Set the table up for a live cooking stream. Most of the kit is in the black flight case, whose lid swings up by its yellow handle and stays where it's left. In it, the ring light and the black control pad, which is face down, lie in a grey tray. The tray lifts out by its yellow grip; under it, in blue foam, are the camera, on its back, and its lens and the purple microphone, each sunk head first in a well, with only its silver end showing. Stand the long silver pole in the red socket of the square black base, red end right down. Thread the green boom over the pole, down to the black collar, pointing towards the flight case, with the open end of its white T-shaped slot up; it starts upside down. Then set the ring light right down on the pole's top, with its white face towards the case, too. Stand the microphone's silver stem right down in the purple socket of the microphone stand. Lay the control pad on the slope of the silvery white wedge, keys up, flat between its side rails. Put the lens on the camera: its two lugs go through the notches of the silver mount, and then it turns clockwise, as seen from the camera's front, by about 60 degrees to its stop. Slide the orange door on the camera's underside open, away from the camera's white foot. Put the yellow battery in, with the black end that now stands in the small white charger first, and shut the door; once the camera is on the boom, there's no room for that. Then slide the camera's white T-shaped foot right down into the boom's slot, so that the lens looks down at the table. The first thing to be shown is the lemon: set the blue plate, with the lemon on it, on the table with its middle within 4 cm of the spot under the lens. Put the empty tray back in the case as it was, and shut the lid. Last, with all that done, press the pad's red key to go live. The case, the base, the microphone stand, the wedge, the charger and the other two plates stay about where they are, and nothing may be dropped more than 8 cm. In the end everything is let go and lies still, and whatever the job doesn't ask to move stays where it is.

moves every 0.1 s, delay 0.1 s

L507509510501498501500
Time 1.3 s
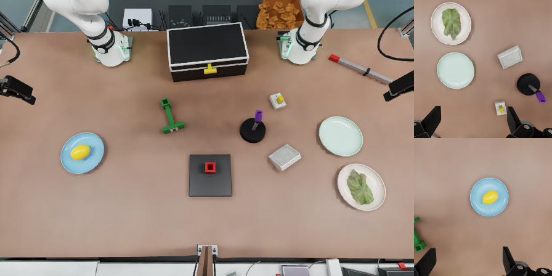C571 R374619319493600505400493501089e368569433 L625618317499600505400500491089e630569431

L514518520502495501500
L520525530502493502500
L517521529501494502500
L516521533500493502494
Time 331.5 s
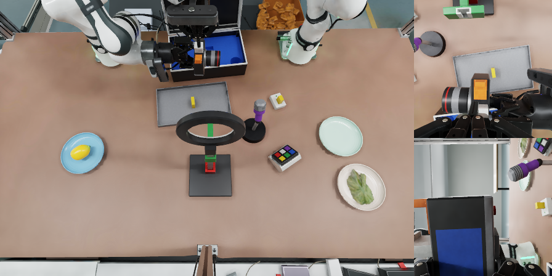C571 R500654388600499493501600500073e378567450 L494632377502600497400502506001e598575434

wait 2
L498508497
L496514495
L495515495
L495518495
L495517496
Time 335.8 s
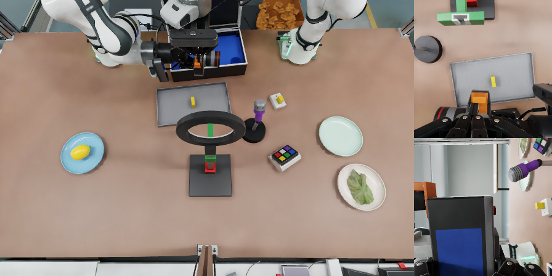C571 R500654388600499493501600500073e378567450 L494642369502600496400502504001e597576432

L495499488
L495499491
L495499493
L496499494
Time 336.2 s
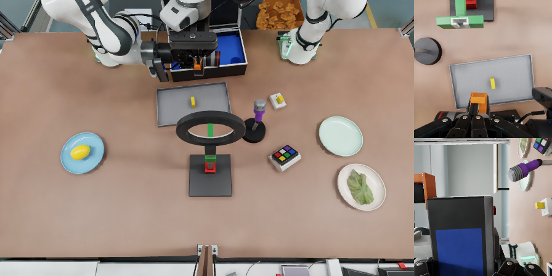C571 R500654388600499493501600500073e378567450 L493643368501600496400502504001e596576431

L496498494
L497499494
L498499496
hold
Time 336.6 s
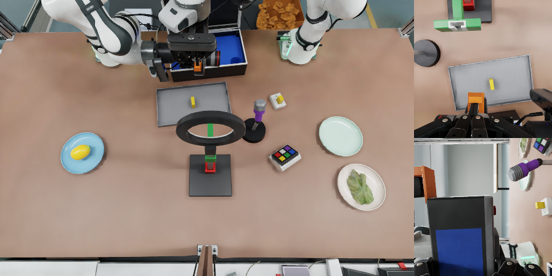C571 R500654388600499493501600500073e378567450 L492642366501600496400501506001e596577430

hold
hold
hold
hold
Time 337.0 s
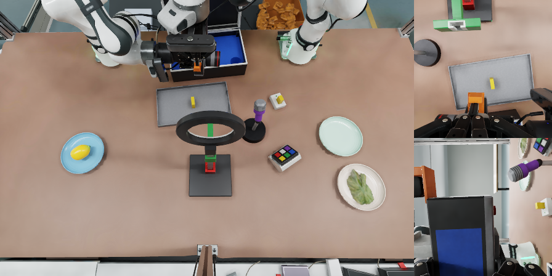C571 R500654388600499493501600500073e378567450 L492642366502600497400502506001e595578429

hold
L500482502
L500465504
L511453503
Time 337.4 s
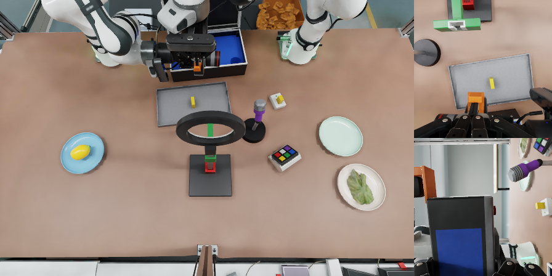C571 R500653388600499493502600500073e378567450 L492639366501600497400501506001e595578429

L523450503
R498501497 L536465505
R498501495 L547479507
R498501495 L554490510
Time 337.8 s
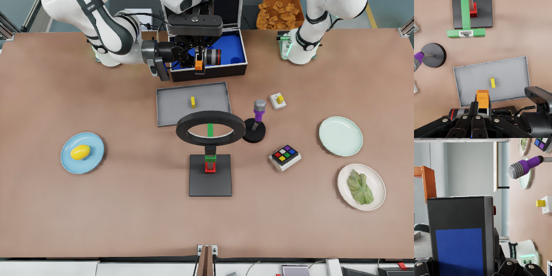C571 R501654390600499494501600500073e378567450 L498626364500600496400500507001e598576430

R498501495 L548499513
R498501495 L550506516
R498501495 L551511517501498499499
R499501497 L553514516
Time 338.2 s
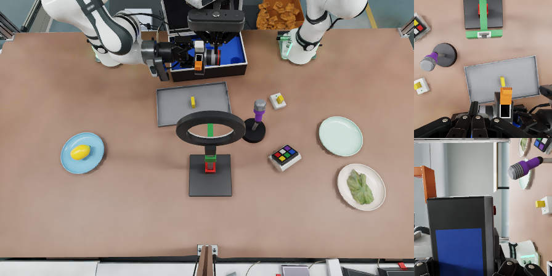C571 R501654389600499494501600500073e378567450 L509624364501600497400501507001e605572434

R499501498 L552523516500497500514
L550530516500496501505
L548537517500495501505
L537530517500496501493
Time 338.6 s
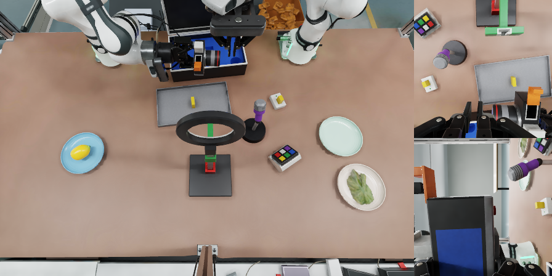C571 R500654389600499493501600500073e378567450 L522630365502600497400502503006e613568441

L535532517500496501504
L535533517500496502505
L537538517500495502505
L533532516500496502500
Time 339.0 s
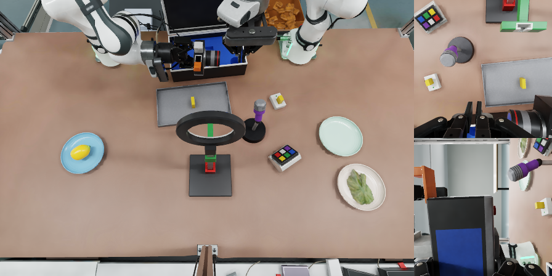C571 R500654388600499493501600500073e378567450 L530639366503600498400503500010e619566446

L535533517500495502500
L536533517500495502500
L538537517500494502500
L533531516500495502500
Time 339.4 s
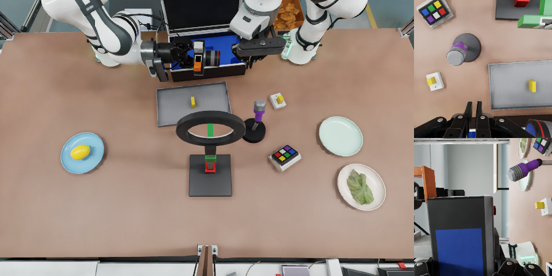C571 R500654388600499493501600500073e378567450 L538649367503600498400503496010e623566450

L534532517500495502509
L534533517500495503509
L537536518500494503509e521500530
L532530517500495503500e518500527
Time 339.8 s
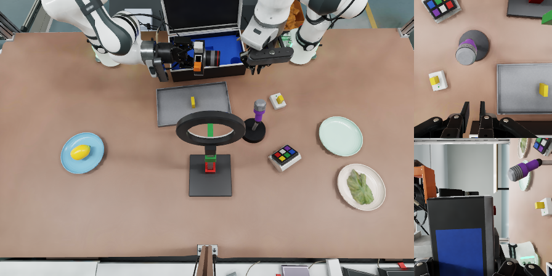C571 R500654388600499493501600500073e378567450 L545657368503600499400503492018e626565453

L534531517499495502505
L534532517499495502500
L536536518499495502500
L530530518499496502500
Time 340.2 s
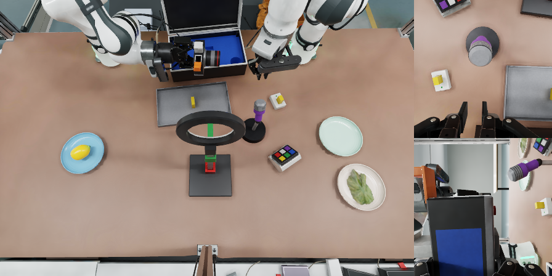C571 R500654389600499493501600500073e378567450 L555667369502600499401502487024e629565457

L532530518499495502500
L533531517499495502500
L537535517499494502500
L532529516499495502500
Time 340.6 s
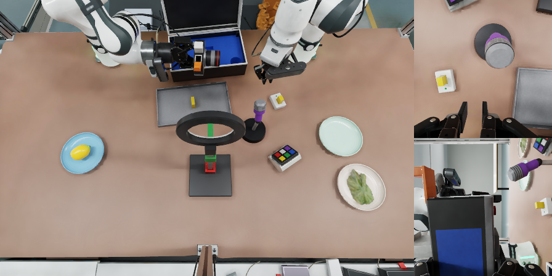C571 R500654389600499493501600500073e378567450 L562677370502600500402502483024e630565459

L533530516499495502509
L534530516499495502509
L537534517499495502509
L532528516499496502500
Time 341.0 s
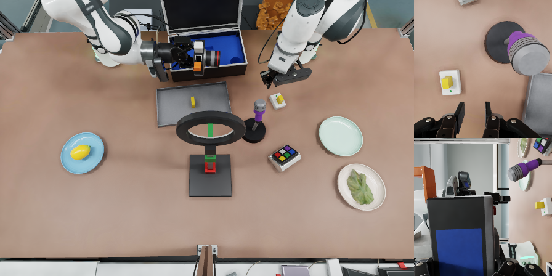C571 R500654389600499493501600500073e378567450 L570686372502600500402502478033e631565459

L532529516499496502500
L533530516499496502500
L535532516499496502500
L531528516499497501500
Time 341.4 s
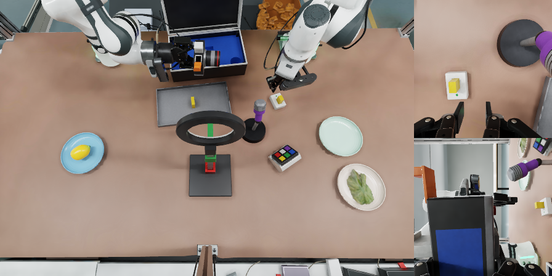C571 R500654389600499493501600500073e378567450 L577694373501600501403501474033e632565459

L529526515499497501509
L525523514499497501509
L522521513499498500508
L520520512499498500500
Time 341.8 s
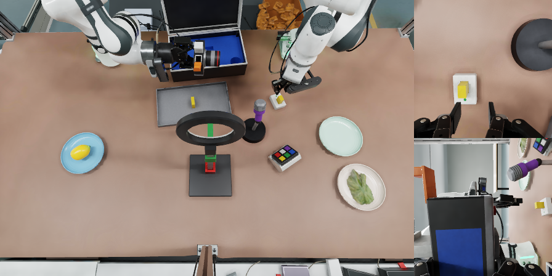C571 R500654389600499493501600500073e378567450 L584701374500600501404500471041e632565459

L518518511
L516516510
L515515510499499500500
L514514509
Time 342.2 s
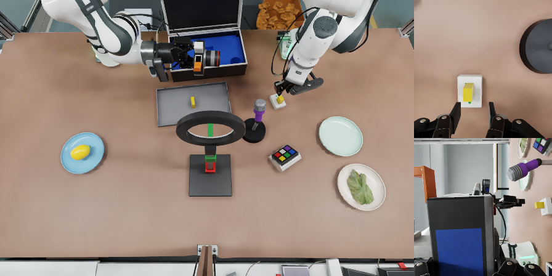C571 R500654389600499493501600500073e378567450 L587705375500600501405500469042e632565458

L514514509
L514514510
L513512510
L511510509
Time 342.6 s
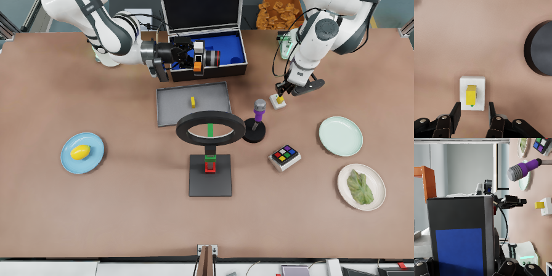C571 R500654389600499493501600500073e378567450 L589707375499600501405499468042e632565457

L509507509
L508506508
L508506509
L508506509
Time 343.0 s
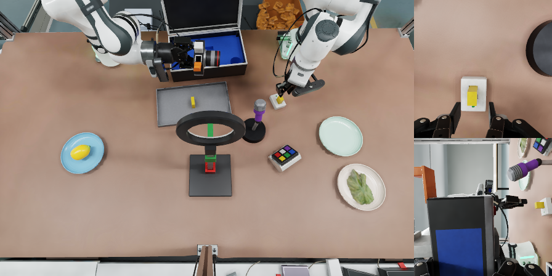C571 R500654389600499493501600500073e378567450 L590707376499600501405500468042e632565457

L506505508
L504502506
L501499504
L499497502
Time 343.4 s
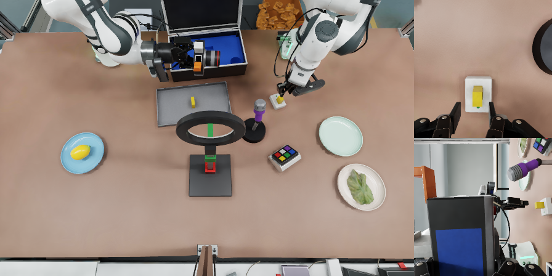C571 R500654389600499493501600500073e378567450 L592710377500600501405500469042e632565457

L498496501
L498496501
L498497502
L499498502
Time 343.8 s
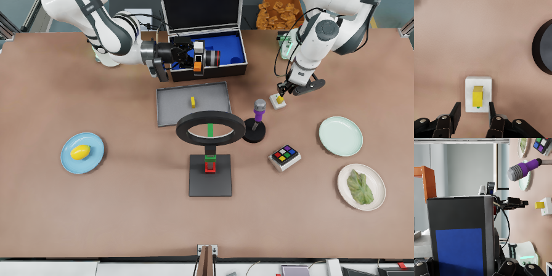C571 R500654389600499493501600500073e378567450 L592709377500600500405500469042e632565458

L499499502
hold
hold
hold
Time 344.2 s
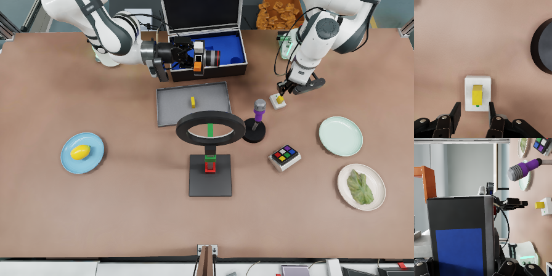C571 R500654389600499493501600500073e378567450 L591709377499600500405499469042e633565458

hold
hold
L500512502
L499522503
L499529503
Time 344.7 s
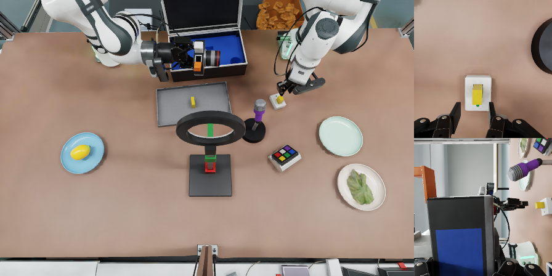C571 R500654389600499493501600500073e378567450 L591709378500600500405500468042e633565458

L498528500
L497528498
L497526496
L497523495
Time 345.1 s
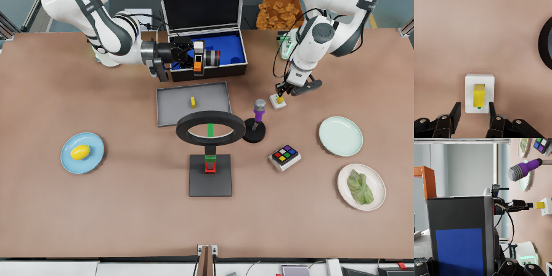C571 R500654389600499493501600500073e378567450 L592716380500600500405500468042e630565453

L497521495
L497518495
L497517495
L497517495
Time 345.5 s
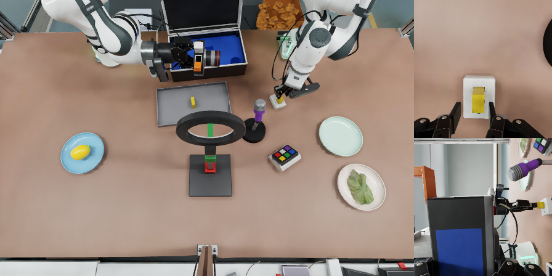C571 R500654389600499493501600500073e378567450 L592719380500600500405500469042e628566449

L497517495
L498515495
L498512496
L498510495
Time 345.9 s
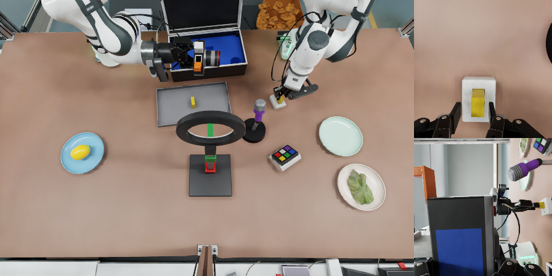C571 R500654389600499493501600500073e378567450 L592722380500600500405500469042e626566446

L497508495
L497507494
L497507495
L498507495
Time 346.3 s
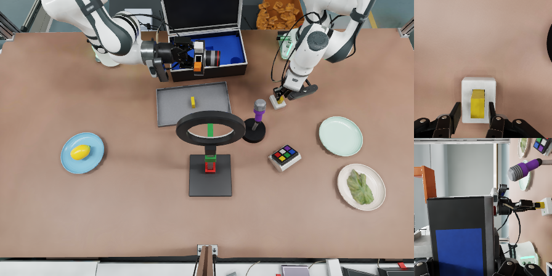C571 R500654389600499493501600500073e378567450 L592722380500600500405500469042e626566445

L498505496
L498503497
L499501498
hold
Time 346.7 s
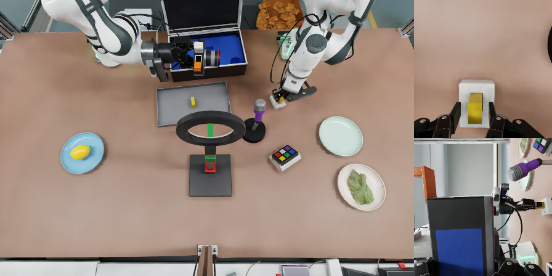C571 R500654389600499493501600500073e378567450 L591724379500600500405500469042e624566442

hold
L500498501
L500498501
L500498501
L500498501
L500498501
L500498501
L501498501
L501498501500501500460
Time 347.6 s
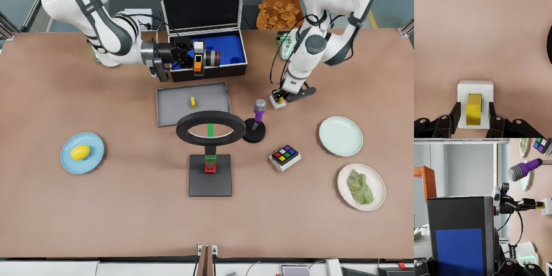C571 R500654388600499493501600500073e378567450 L591724378500600500405500469042e624567441

L501498501500501500460
L501498501500501500460
L501498501500500500475
L501498501500500500482
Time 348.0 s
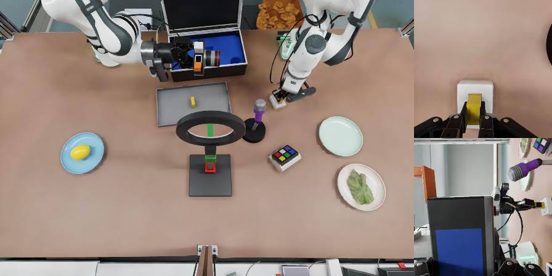C571 R500654388600499493501600500073e378567450 L591724378500600500405500469018e624567442

L502499501500500500482
L502499502500500500482
L502500502
L502500502
L502500501
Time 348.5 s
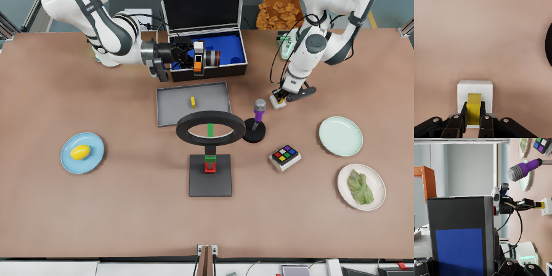C571 R500654388600499493501600500073e378567450 L591724378500600500405500469018e624566442

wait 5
L501494500
L500488500
L500483500
L500479500
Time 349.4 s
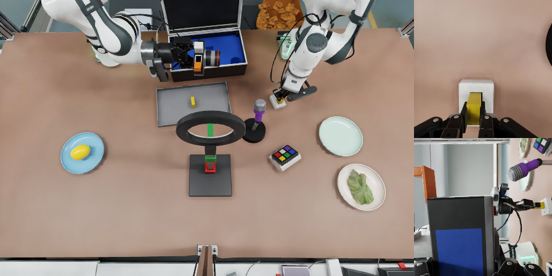C571 R500654388600499493501600500073e378567450 L591723379500600500405500469018e625566444

L500477500
L500476500
L496459500500501500490
L492443499
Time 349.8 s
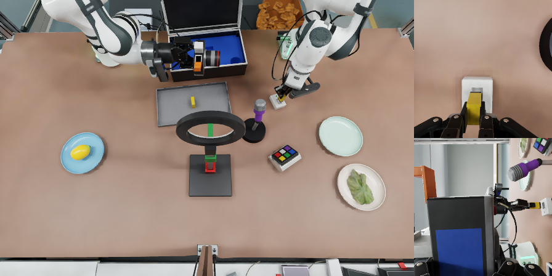C571 R500654388600499493501600500073e378567450 L591715379500600501405500468018e630566453

L476434497500504500490
L461431496499505500490
L447434497499507501490
L437440499500507501490
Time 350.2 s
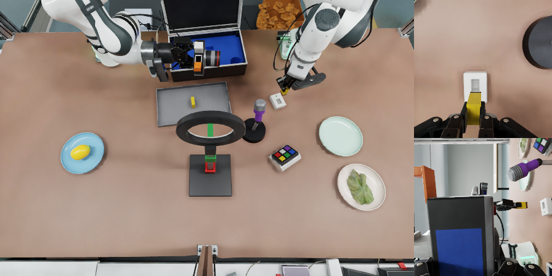C571 R500654388600499493501600500073e378567450 L587698378502600499404501472018e635566465

L432444499501507502490
L429446500502506502490
L428446500503506502490
L427447500503506502490
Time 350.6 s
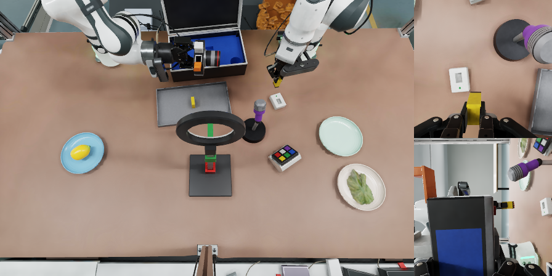C571 R500654388600499493501600500073e378567450 L572680377502600496402501480018e637567469

L425448499504506502490
L424450499505506502490
L422452498505507501490
L421454498506507501490
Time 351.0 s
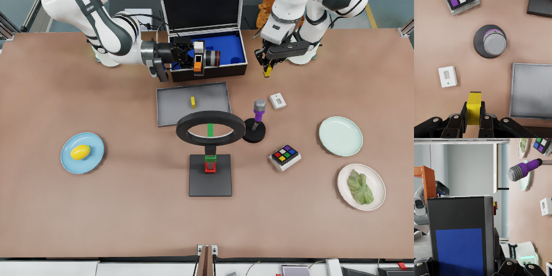C571 R500654388600499493501600500073e378567450 L557661377502600493401501487018e635567467

L420454498506507501490
L420455497506507501490
L420454497506507501490
L420454496505507500490
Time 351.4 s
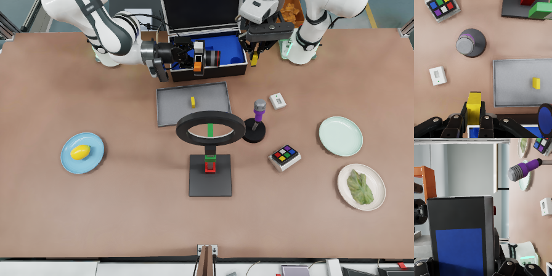C571 R500654388600499493501600500073e378567450 L540644376501600493400501494018e629566460

L419455496505507500490
L419457495504508500490
L422470494504506499490
L425482494504505499490
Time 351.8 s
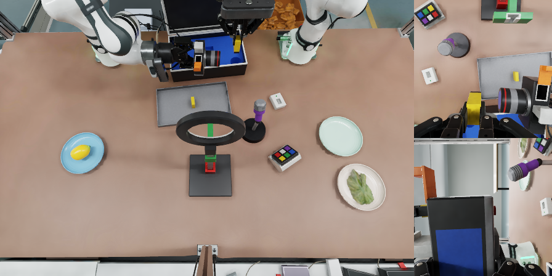C571 R500654388600499493501600500073e378567450 L523627376500600493400500501018e620566451

L427492494504504499490
L442502496505503500490
L445510497505502500490
L448515498504501500490
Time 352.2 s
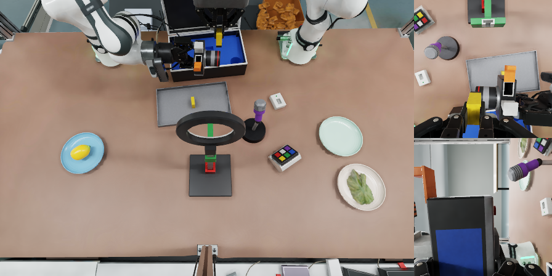C571 R500654388600499493501600500073e378567450 L509621375501600494400501504018e609569441

L449517499503501499490
L452517501503501499490
L460521502504501500490
L468524502504501500490
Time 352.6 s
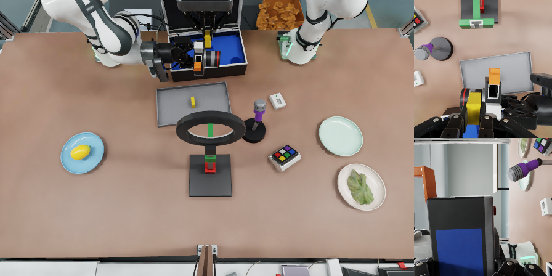C571 R500654388600499493501600500073e378567450 L499622374501600494400501504018e602572435

L476526502504501500490
L479525503503501500490
L479524503
L479525503
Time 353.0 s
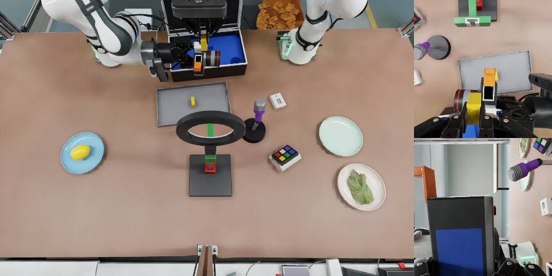C571 R500654388600499493501600500073e378567450 L498625374502600495400502504018e600574434

L479527503
L479527503
L479525503
L480522503
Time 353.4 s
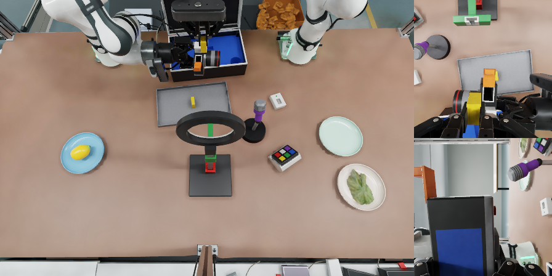C571 R500654388600499493501600500073e378567450 L498627374502600496400502504018e600574434

L480520503
L480519503
L480518503
L480518503
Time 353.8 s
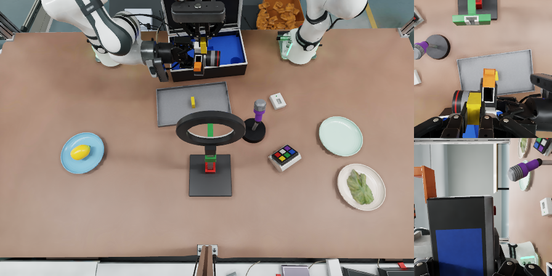C571 R500654388600499493501600500073e378567450 L497628374502600496400502504018e600574433

L482517503
L487512503
L493505502
L498498500
